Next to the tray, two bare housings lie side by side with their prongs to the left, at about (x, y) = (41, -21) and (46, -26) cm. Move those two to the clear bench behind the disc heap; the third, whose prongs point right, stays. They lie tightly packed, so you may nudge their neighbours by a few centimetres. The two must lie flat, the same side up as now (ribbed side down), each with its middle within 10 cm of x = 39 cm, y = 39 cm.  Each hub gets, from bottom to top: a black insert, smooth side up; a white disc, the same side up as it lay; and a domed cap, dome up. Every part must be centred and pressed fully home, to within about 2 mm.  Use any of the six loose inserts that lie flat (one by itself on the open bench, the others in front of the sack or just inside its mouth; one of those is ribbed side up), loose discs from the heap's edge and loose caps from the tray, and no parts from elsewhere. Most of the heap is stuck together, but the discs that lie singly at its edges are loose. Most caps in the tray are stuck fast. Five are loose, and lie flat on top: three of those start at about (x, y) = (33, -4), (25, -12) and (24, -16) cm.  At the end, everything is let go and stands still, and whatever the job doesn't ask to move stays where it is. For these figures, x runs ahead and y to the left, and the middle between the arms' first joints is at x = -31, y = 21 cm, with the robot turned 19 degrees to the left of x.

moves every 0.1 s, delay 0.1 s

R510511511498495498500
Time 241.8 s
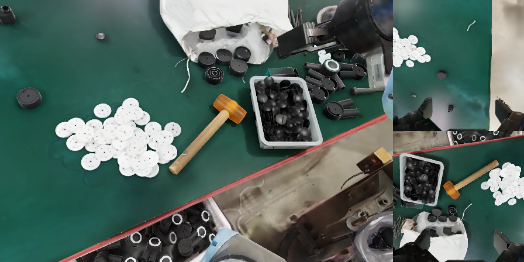C559 R554591345483588544405499468088 L402586297485586549405501469087

R519522521496490495500
R533537535494484492476
R538543541493482491476
R543548544492480491478
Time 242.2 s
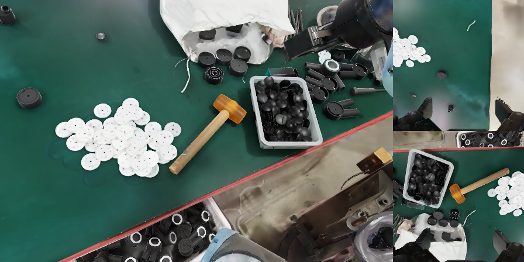C559 R563602356484592536412504452071 L402586297485586549405501469087

R544547544492480491494
R545546542492480491500
R546546542492480490500
R548546540492479490500
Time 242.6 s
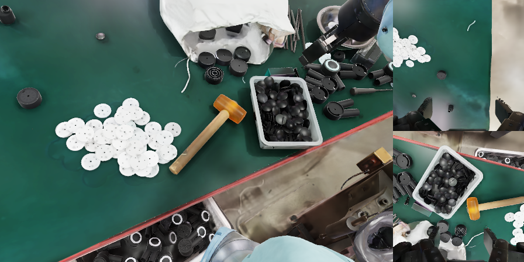C559 R581621374489597521430508429064 L402586297485586549405501469087

R549546539492479490500
R551545537492479490500
R552545536492479490500
R553545535492478490500
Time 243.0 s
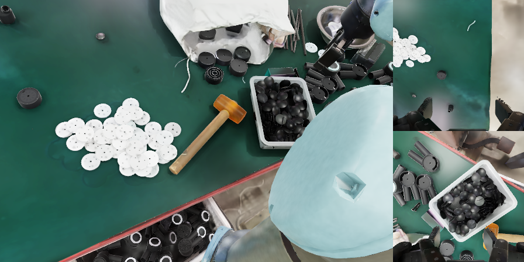C559 R597636386496599511450508414064 L402586297485586549405501469087

R554545534492478490500
R555545532492478489500
R555546531491477489500
R548544527493482492500
